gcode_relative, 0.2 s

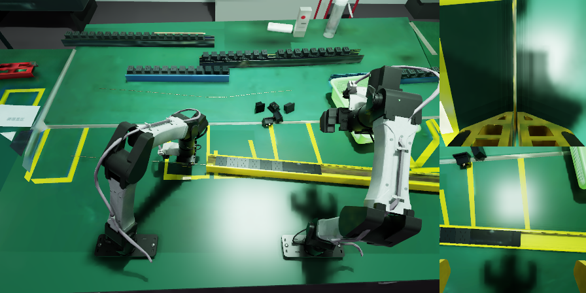R 277 -362 314, 48 -3 -88, -4 -100 1, 94. L 316 132 20, 1 9 -100, 100 -6 1, 2. Camera -187 7 907, 55 -1 -84, 0 -100 1

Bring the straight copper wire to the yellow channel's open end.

T2 G91 G1 X0.2 Y1.6 Z1.5 A-0.6 B0.4 C-0.1 S25.4
